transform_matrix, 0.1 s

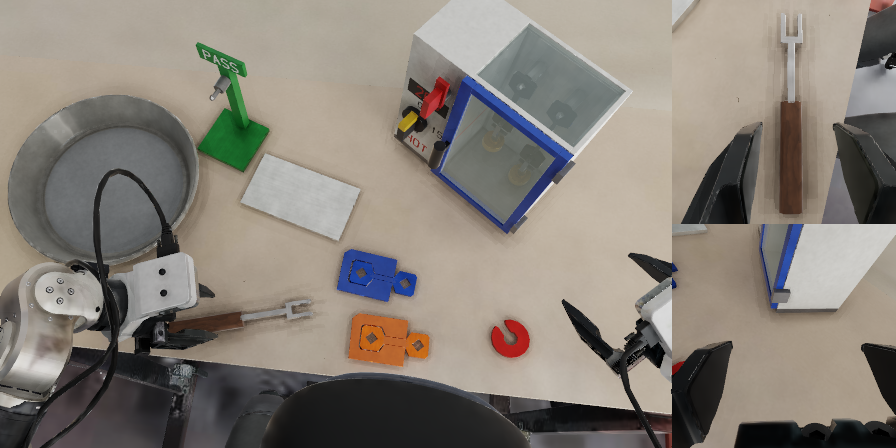R 270 -212 105, 66 54 -51, 72 -66 23, 81. L 167 194 62, 21 -61 -77, -94 -35 3, 41. Camera 72 32 681, 34 7 -94, 19 -98 0
right matrix: 0.209 0.717 0.665 0.270 0.524 -0.656 0.543 -0.212 0.825 0.235 -0.513 0.105; gripper: 0.081
left matrix: 0.283 -0.937 0.206 0.167 -0.713 -0.349 -0.608 0.194 0.642 0.026 -0.767 0.062; gripper: 0.041

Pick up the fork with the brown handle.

right matrix: 0.209 0.717 0.664 0.270 0.525 -0.656 0.543 -0.212 0.825 0.235 -0.513 0.105
left matrix: 0.290 -0.934 0.210 0.166 -0.735 -0.358 -0.576 0.207 0.613 0.013 -0.790 0.063; gripper: 0.042
